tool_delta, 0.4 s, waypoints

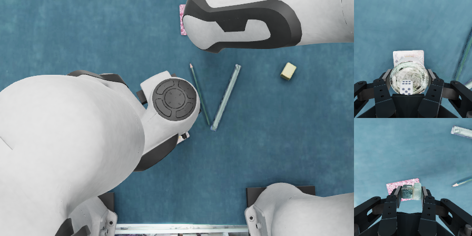R 96 785 363, -1 100 2, -17 2 -99, 32. L 17 837 100, 1 100 0, 89 -1 46, 56. Camera 869, 4 99 14, 100 -4 0

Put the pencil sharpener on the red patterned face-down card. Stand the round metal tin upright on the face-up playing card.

R470479526498502500468 L500500500500500500460
